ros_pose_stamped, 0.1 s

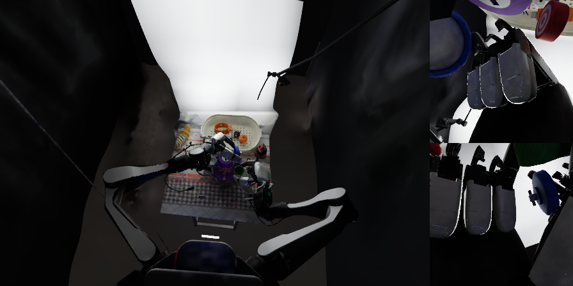R 398 -110 107, 46 87 -17, -89 46 0, 47, tips 35 108 73, 37 36 78, 22 74 7, 37 72 -7, 50 71 -23. L 446 -84 186, -1 -95 -32, 90 13 -42, 69, tips 21 -119 81, 21 -23 83, 19 -76 9, 34 -74 0, 49 -77 -18. Camera -94 -8 1162, 52 1 -86, 4 -100 1
right_pose: {position: {x: 0.3981, y: -0.1098, z: 0.1068}, orientation: {x: -0.396, y: 0.653, z: 0.333, w: 0.553}}
right_gripper: {position: 0.0467}
right_thumb: {thumb_x: 0.0346, thumb_y: 0.1076, thumb_z: 0.0726}
right_index: {index_x: 0.0372, index_y: 0.0355, index_z: 0.0782}
right_middle: {middle_x: 0.0219, middle_y: 0.0742, middle_z: 0.0067}
right_ring: {ring_x: 0.0375, ring_y: 0.0722, ring_z: -0.0066}
right_little: {little_x: 0.0496, little_y: 0.0715, little_z: -0.0226}
left_pose: {position: {x: 0.4458, y: -0.0843, z: 0.1856}, orientation: {x: 0.432, y: 0.689, z: -0.497, w: 0.302}}
left_gripper: {position: 0.0691}
left_thumb: {thumb_x: 0.0211, thumb_y: -0.1187, thumb_z: 0.0807}
left_index: {index_x: 0.0210, index_y: -0.0232, index_z: 0.0831}
left_middle: {middle_x: 0.0190, middle_y: -0.0758, middle_z: 0.0090}
left_ring: {ring_x: 0.0344, ring_y: -0.0742, ring_z: 0.0001}
left_little: {little_x: 0.0488, little_y: -0.0772, little_z: -0.0184}

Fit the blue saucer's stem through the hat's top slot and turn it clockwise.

right_pose: {position: {x: 0.3980, y: -0.1098, z: 0.1068}, orientation: {x: -0.396, y: 0.653, z: 0.332, w: 0.553}}
right_gripper: {position: 0.0000}
left_pose: {position: {x: 0.4462, y: -0.0900, z: 0.1907}, orientation: {x: 0.522, y: 0.691, z: -0.431, w: 0.253}}
left_gripper: {position: 0.0243}
